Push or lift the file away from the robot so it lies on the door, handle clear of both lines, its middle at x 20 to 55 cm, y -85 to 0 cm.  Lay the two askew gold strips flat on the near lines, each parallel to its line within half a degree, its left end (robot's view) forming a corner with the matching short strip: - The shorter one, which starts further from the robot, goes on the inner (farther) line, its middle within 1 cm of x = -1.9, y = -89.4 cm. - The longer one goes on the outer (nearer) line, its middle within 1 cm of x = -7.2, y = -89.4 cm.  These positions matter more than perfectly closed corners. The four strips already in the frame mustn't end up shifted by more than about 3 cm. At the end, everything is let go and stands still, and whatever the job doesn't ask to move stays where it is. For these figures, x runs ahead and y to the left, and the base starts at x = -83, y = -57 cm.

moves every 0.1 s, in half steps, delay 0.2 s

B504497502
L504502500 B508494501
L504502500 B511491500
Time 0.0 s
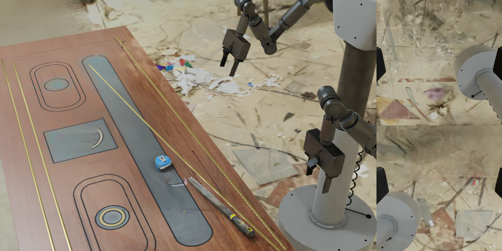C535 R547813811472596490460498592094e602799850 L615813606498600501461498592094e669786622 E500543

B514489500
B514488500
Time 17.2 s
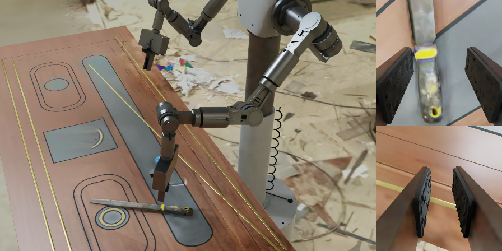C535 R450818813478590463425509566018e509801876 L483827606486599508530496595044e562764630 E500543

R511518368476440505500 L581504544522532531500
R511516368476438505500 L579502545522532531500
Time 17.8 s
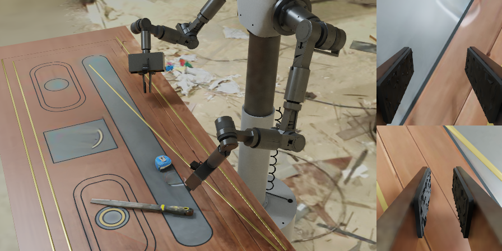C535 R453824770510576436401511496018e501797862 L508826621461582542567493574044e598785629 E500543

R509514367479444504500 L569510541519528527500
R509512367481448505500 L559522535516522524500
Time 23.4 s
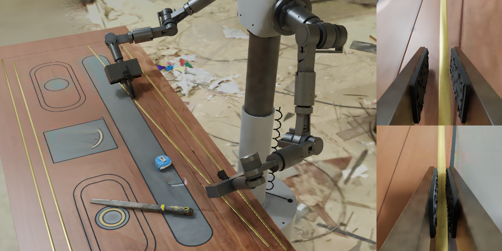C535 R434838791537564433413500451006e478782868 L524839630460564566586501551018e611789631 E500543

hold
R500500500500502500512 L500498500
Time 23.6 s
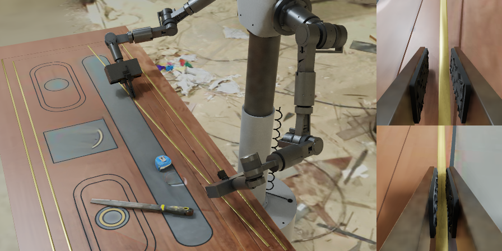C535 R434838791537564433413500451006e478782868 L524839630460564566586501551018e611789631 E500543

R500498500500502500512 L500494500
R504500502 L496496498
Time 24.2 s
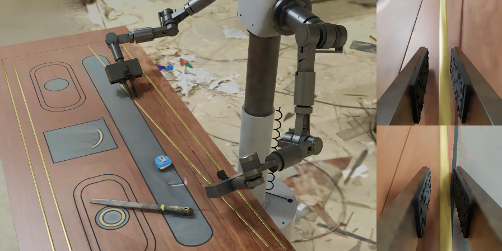C535 R435838791536565432412499453018e480784870 L523839630462564566587500550018e609788630 E500543

R524502510500508500500 L476498490500506500500
R524502510500508500500 L476498490500506500500
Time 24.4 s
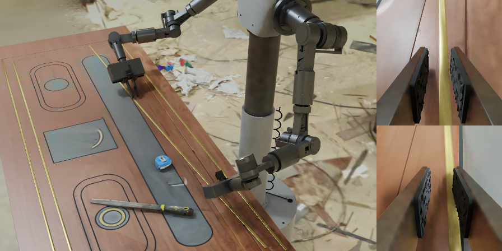C535 R438838792534565432411499455018e484787872 L521839629463564567588500548018e606786628 E500543

R526502511500506500500 L477498488500506500500
R524502510500506500500 L478498491500506500500
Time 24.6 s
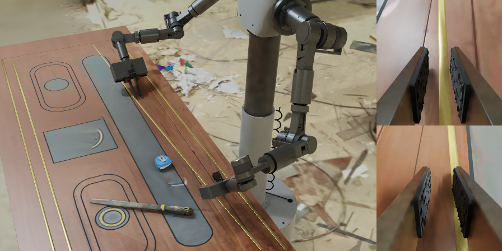C535 R440838793532564431409499458018e488790875 L519839628465564568589500545017e602784627 E500543

R522502509501506498500 L478498491500506500500
R517502507 L483498493
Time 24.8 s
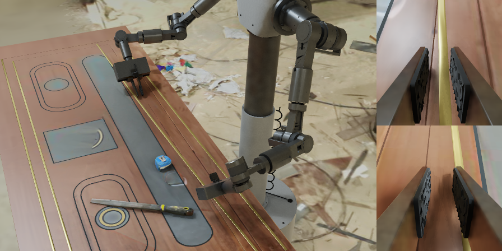C535 R443838794530565430408499460018e491792877 L516839627467564569590500543017e598781625 E500543

R509502504 L489498495
hold
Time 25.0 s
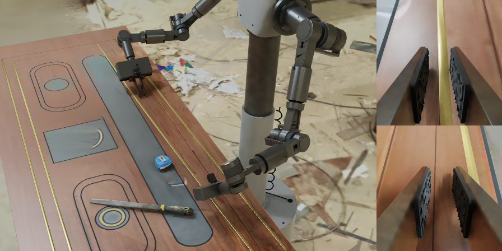C535 R445839795530565430408500461018e493793878 L514838626468564569591500542017e596780624 E500543

hold
hold
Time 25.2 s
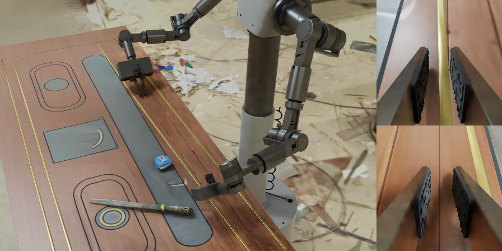C535 R445839796530565430408500461018e494794878 L514839626468564569591500542017e595779623 E500543

hold
R500486500
R500474500
R474458489499498502500
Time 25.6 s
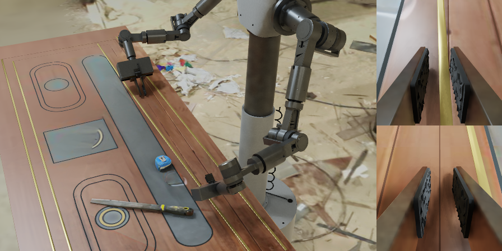C535 R445838796530565430408500461018e494794878 L514839626468564569591500542017e595779623 E500543

R450446479499494502500
R454484481
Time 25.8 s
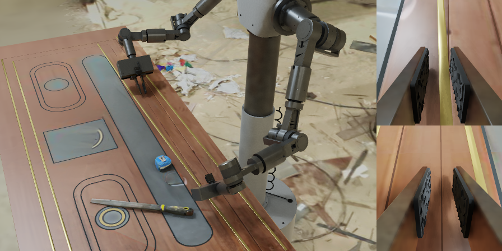C535 R443834796530565430408500461018e491792877 L513838626468564570591500541017e594779623 E500543

R469530487500496500500
R487532495
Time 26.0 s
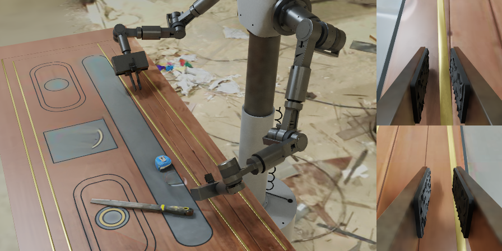C535 R437830793530564429408499460018e486788875 L513838626468564570591500541017e594779623 E500543

R497516497
R501508498
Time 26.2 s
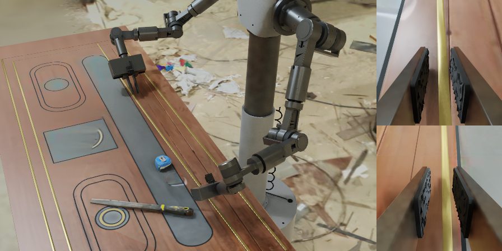C535 R436835793532565431409500458018e484787873 L514838626468564569591500542017e595779623 E500543

hold
hold
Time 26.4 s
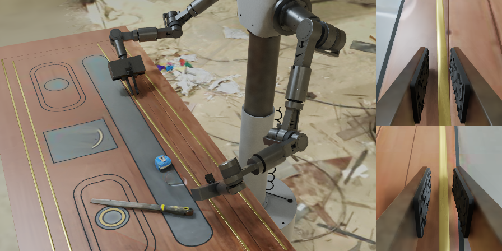C535 R436835793532565431409500458018e484787873 L514838626468564569591500542017e595779623 E500543

hold
R496504500
R494508500
R498512499
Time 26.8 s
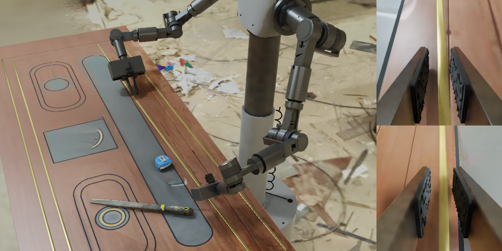C535 R436836793532564431409500458018e484787873 L514838626468564569591500542017e595779623 E500543

R500516500
R500512500
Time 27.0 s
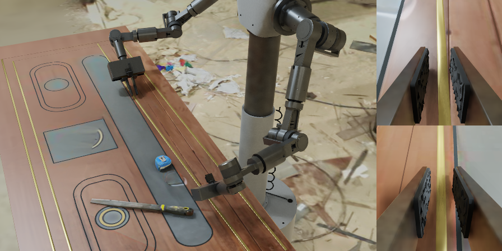C535 R435837792532564430409500458018e483787872 L514838626468564569591500542017e595779623 E500543

R500508500
R501504498
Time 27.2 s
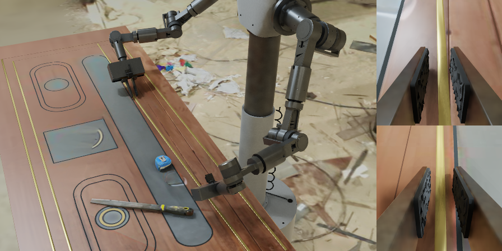C535 R435838792532564430409500458018e484787872 L514838626468564569591500542017e595779623 E500543

hold
hold
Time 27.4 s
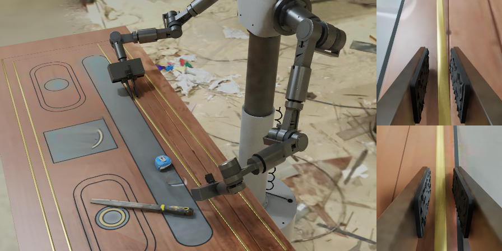C535 R435839792532564430409500458018e484787872 L514838626468564569591500542017e595779623 E500543

hold
R504500502 L502502501500502500500
R507500503
R513500505500502500500
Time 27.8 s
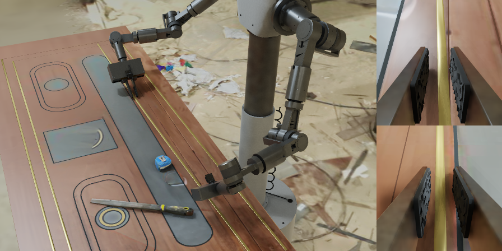C535 R435839792532564430409499458018e484787872 L514839626468564570591500541017e595779623 E500543

R520502510 L502500501500502500500
R523502512500502500500 L502500501500504500500
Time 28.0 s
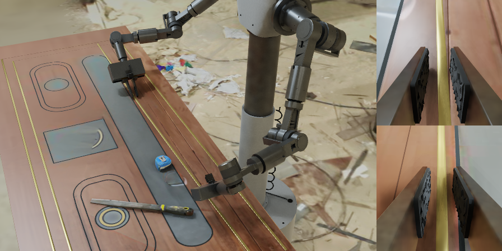C535 R436839792531564430409499458018e485787873 L514839626468564570591500541017e594779623 E500543

R523500512500504500500 L502502501
R526502511 L504500502500504500500
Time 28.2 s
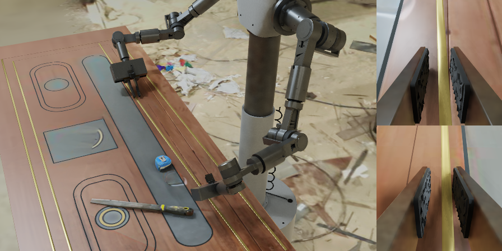C535 R439839793531564430409499459018e488790874 L514839626469564570592501540017e594778623 E500543

R524502510500502500500
R517502507
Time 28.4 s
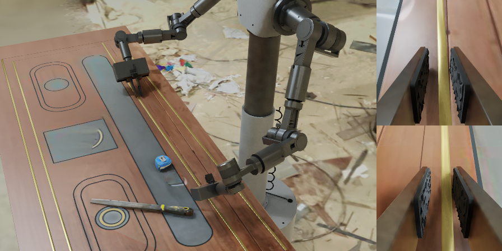C535 R441839794530564430408499460018e490791876 L514839626470564570592501539017e594778623 E500543

R511502505
R505500504
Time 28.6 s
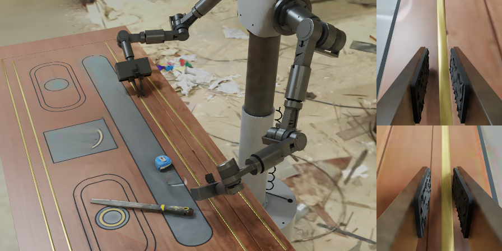C535 R443839795529564429408499461018e493793877 L514839627470564571592501538017e593778623 E500543

hold
hold
